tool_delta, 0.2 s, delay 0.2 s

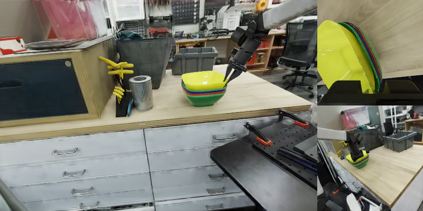R 280 257 655, -42 89 18, 81 45 -38, 10. Camera 387, -4 47 88, 100 8 0

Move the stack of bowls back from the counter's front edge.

R501497497501501501544
